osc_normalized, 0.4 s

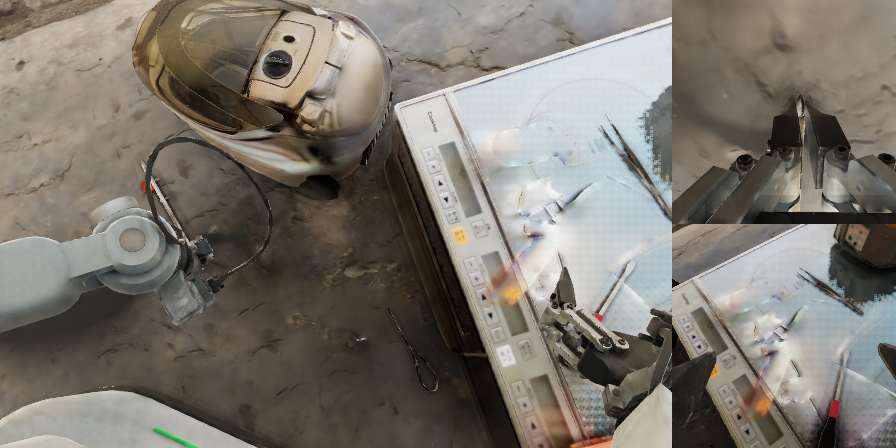R 352 -320 382, 75 6 -66, 9 -100 0, 101. L 246 187 13, 8 12 -99, -80 59 0, 6. Camera 217 -133 864, 20 15 -97, 36 -93 -7

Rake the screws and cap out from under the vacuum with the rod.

[0.000, 0.000, 0.000, 0.000, 0.000, 0.000, -0.99, 0.179, -0.214, 0.004, -0.006, 0.004, 0.158, 1.00]
